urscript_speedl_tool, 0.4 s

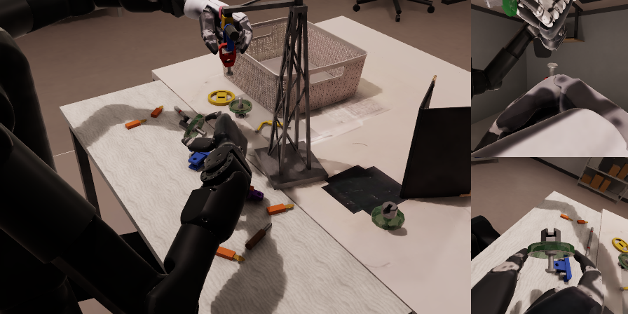R -85 535 849, -69 39 60, 54 -26 80, 59, tips 6 82 173, 7 159 179, -12 101 122, -23 102 121, -37 101 123. L -18 395 915, -4 13 -99, 100 1 -4, 42, tips 29 103 164, 31 167 168, 30 111 106, 50 114 101, 65 118 97. Camera 683, -1 58 82, 100 1 0

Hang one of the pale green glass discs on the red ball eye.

speedl(in_tool([0.041, 0.036, 0.031, -0.15, 0.63, 0.22]), a=5) # right
rq_move(132) # right
set_thumb([0.000, 0.000, 0.000]) # right
set_index([0.000, 0.000, 0.000]) # right
set_middle([0.000, 0.000, 0.000]) # right
set_ring([0.000, 0.000, 0.000]) # right
set_little([0.000, 0.000, 0.000]) # right
speedl(in_tool([-0.002, 0.000, 0.000, -0.01, -0.01, 0.01]), a=5) # left
rq_move(125) # left
set_thumb([0.000, 0.000, 0.000]) # left
set_index([0.000, 0.000, 0.000]) # left
set_middle([0.000, 0.000, 0.000]) # left
set_ring([0.000, 0.000, 0.000]) # left
set_little([0.000, 0.000, 0.000]) # left
